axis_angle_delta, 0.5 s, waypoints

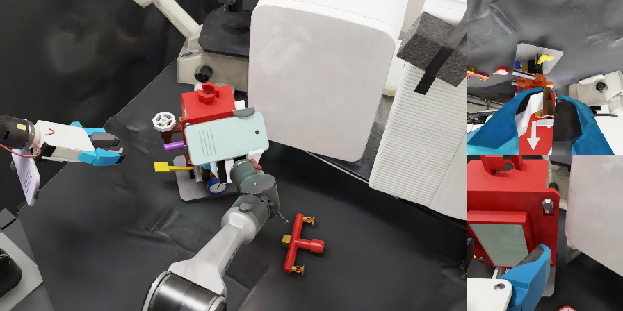R 434 -35 200, 59 65 -48, 75 -66 2, 84. L 315 141 194, 65 -31 -69, 44 90 1, 18. Camera -191 -482 1119, 53 34 -78, 54 -84 0

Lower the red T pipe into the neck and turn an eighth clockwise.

right position: -4.7 -6.4 -1.1; rotation: 0.38 0.49 -0.78 14.8; gripper: 8.4
left position: 0.0 0.0 0.0; gripper: 1.8
